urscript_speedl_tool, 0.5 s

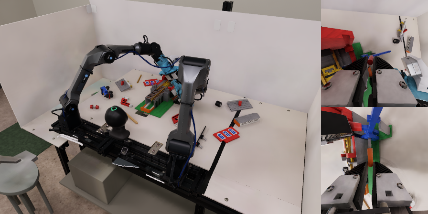R 69 656 1023, -44 67 60, 60 72 -36, 13. L 103 608 1097, 60 80 -7, 57 -49 -66, 13. Camera 840, 0 57 82, 100 0 0

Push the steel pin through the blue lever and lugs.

speedl(in_tool([0.004, -0.001, 0.006, 0.00, 0.02, 0.00]), a=5) # right
rq_move(255) # right
speedl(in_tool([0.000, 0.000, 0.000, 0.00, 0.00, 0.00]), a=5) # left
rq_move(255) # left
